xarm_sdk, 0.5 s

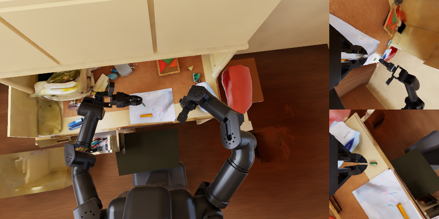R 481 -245 54, 0 0 -100, 55 83 0, 3. L 549 31 103, -10 -96 -27, -88 -4 47, 10. Camera 279 -84 1187, 18 -2 -98, -13 -99 0
right.set_servo_cartesian([480.9, -245.4, 54.4, 179.8, 0.1, 146.5])
right.set_gripper_position(31)
left.set_servo_cartesian([548.6, 31.1, 103.2, 119.8, -57.6, -31.7])
left.set_gripper_position(86)

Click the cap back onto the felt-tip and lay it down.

right.set_servo_cartesian([466.6, -237.6, 42.4, 179.8, 0.0, 146.5])
right.set_gripper_position(252)
left.set_servo_cartesian([546.8, 10.8, 109.4, 109.8, -48.3, -15.5])
left.set_gripper_position(0)
